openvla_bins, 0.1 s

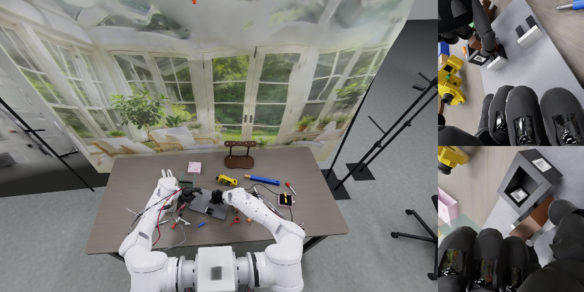R -9 351 1295, 11 47 88, 93 27 -26, 36, tips -23 -124 209, -9 -166 201, -10 -118 108, 4 -116 107, 15 -113 96. L -120 318 1260, 100 3 -1, 0 42 91, 75, tips -49 114 200, -29 199 196, -8 128 111, 4 125 96, 20 119 86. Camera 1268, -1 -65 -76

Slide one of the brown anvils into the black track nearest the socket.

127 128 128 128 128 128 0 128 128 128 128 128 128 128 128 128 128 128 128 128 128 128 128 128 128 128 128 128 206 128 128 128 128 128 128 128 128 128 128 128 128 128 128 128
